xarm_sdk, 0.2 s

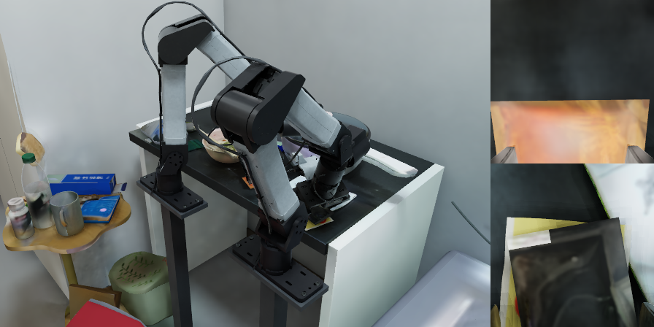R 196 -125 32, 22 35 -91, 94 -33 10, 73. L 213 84 16, 5 16 -99, 94 -34 -1, 56. Camera -496 -650 628, 58 65 -49, 74 -67 0
right.set_servo_cartesian([196.3, -125.5, 31.7, 173.8, -24.0, 72.9])
right.set_gripper_position(628)
left.set_servo_cartesian([213.1, 83.9, 16.0, -179.4, -9.7, 70.1])
left.set_gripper_position(485)

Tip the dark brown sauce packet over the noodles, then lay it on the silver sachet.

right.set_servo_cartesian([196.2, -125.5, 31.6, 174.0, -23.9, 72.9])
right.set_gripper_position(631)
left.set_servo_cartesian([212.9, 84.1, 15.9, -179.4, -9.9, 70.0])
left.set_gripper_position(753)
